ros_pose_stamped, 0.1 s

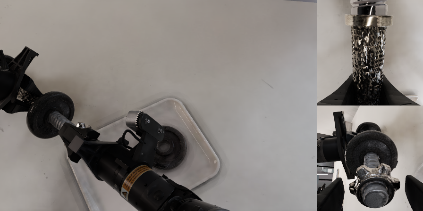R 305 137 117, 54 79 -29, 9 -40 -91, 68. L 396 261 63, 16 -42 -90, 82 -45 35, 23. Camera 92 -18 647, 48 5 -88, 11 -99 0
right_pose: {position: {x: 0.3050, y: 0.1366, z: 0.1168}, orientation: {x: -0.794, y: 0.118, z: -0.262, w: 0.535}}
right_gripper: {position: 0.0684}
left_pose: {position: {x: 0.3956, y: 0.2614, z: 0.0632}, orientation: {x: 0.851, y: 0.474, z: -0.034, w: 0.226}}
left_gripper: {position: 0.0227}

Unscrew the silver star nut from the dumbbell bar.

right_pose: {position: {x: 0.3055, y: 0.1372, z: 0.1160}, orientation: {x: -0.723, y: 0.342, z: -0.083, w: 0.594}}
right_gripper: {position: 0.0683}
left_pose: {position: {x: 0.3953, y: 0.2614, z: 0.0634}, orientation: {x: 0.851, y: 0.474, z: -0.034, w: 0.226}}
left_gripper: {position: 0.0000}
